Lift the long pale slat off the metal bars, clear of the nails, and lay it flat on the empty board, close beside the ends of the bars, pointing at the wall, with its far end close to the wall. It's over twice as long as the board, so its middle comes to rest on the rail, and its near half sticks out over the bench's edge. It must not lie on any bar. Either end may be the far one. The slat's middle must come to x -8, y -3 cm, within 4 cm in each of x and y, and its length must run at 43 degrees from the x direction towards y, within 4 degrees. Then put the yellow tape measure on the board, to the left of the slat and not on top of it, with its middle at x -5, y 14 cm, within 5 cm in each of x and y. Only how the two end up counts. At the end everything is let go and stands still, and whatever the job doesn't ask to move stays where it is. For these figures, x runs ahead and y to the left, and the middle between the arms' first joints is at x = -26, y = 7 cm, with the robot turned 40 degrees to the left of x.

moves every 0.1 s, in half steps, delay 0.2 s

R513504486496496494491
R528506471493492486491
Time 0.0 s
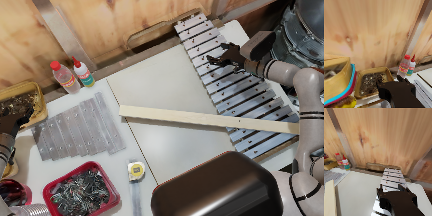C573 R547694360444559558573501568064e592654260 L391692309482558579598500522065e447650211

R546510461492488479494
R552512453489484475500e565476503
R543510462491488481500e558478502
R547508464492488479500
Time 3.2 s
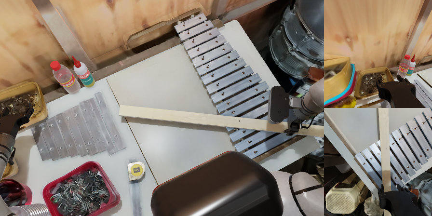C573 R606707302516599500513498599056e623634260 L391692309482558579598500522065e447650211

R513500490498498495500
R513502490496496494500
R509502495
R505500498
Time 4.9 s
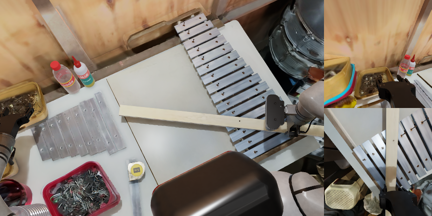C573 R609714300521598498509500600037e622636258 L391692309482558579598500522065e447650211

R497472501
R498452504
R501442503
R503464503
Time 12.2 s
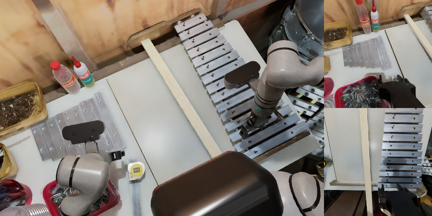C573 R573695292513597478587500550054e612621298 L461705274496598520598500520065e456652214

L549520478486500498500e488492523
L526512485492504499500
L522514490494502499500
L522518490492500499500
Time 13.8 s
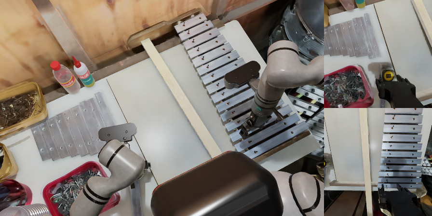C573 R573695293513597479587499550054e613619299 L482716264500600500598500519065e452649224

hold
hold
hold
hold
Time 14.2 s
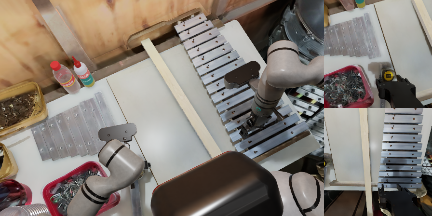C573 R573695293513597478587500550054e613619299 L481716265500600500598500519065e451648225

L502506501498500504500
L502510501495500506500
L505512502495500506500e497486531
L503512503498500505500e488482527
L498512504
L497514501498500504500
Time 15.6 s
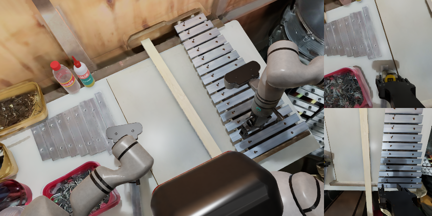C573 R573695293513597478587500550054e613619299 L481724265494600496598506519065e448643232

L496512500
L497506501
hold
L500502500500500500460
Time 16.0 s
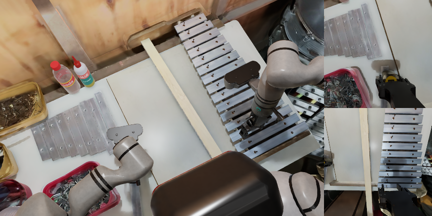C573 R573695293513597478587500550054e613619299 L481726265494600496598506519065e447642233

L500500500500502500460
L501500498500502500460
L501500498500500500460
L500500500500500500460
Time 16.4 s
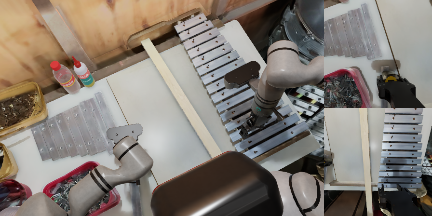C573 R573695293513597478587500550054e613619299 L481727265494600496598506519058e447642233

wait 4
L504476502
L509454504
L530456520
L548468530503500499490
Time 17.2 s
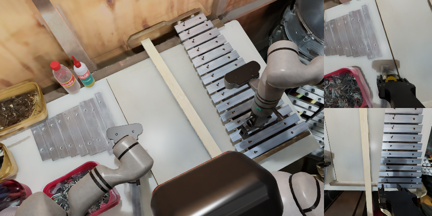C573 R573695293513597478587500550054e613619299 L482723265494600496598506519058e448641234

L557474530e525476546
L557486530502502496490e527472547
L560494538
L562498537502500496490
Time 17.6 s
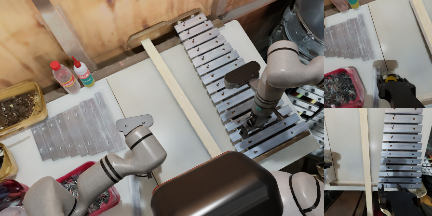C573 R573695293513597478587500550054e613619299 L491717270495600497598505519058e453638241

L568498535502502495490
L565500536e546468540
L568498535502502496490e547462543
L562506537
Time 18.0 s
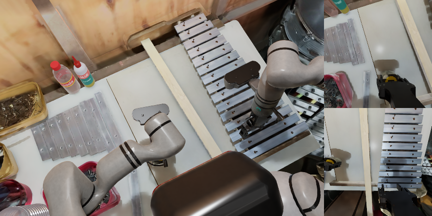C573 R573695293513597478587500550054e613619299 L501717277497600498598503519058e461636248

L561518534503502497490
L549516527
L529522518
L517534510
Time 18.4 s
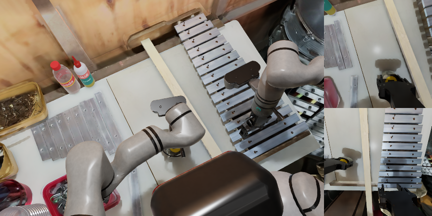C573 R573695293513597478587500550054e613619299 L515720285499600499598501519058e473625257

L510520507
L507500508
L500500500500500500514
L501500498500500500507
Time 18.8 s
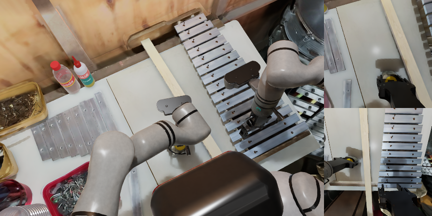C573 R573695293513597478587500550054e613619299 L518724287500600500598500519058e479618261

L501500498500500500505
hold
hold
hold
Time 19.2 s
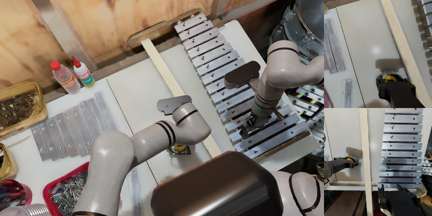C573 R573695293513597478587500550054e613619299 L518724287500600500598500519063e479617261

hold
L500484500
L500468500
L497448503
L493434501
L489428500
L486430498
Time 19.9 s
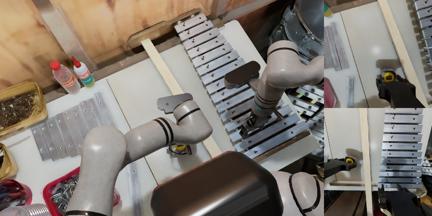C573 R573695293513597478587500550054e613619299 L518717286500600500598500519063e476613263

L491460500
L496488505e498482504
Le501490503
hold
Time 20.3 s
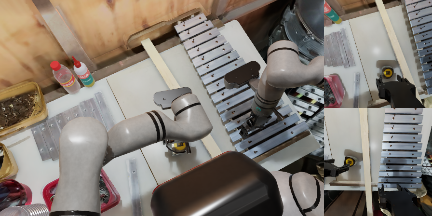C573 R573695293513597478587500550054e613619299 L516706286500600500598500519063e471606265

hold
hold
hold
hold
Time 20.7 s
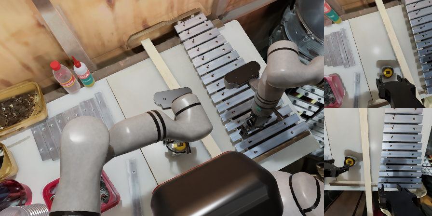C573 R573695293513597478587500550054e613619299 L516706286500600500598500519063e472605265

hold
hold
hold
hold
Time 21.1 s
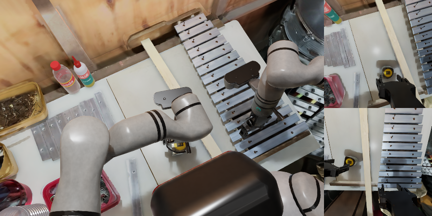C573 R573695293513597478587500550054e613619299 L516706286500600500598500519063e472605265

hold
hold
hold
hold
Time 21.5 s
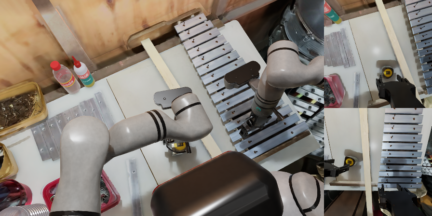C573 R573695293513597478587500550054e613619299 L516706286500600500598500519063e472605265

done
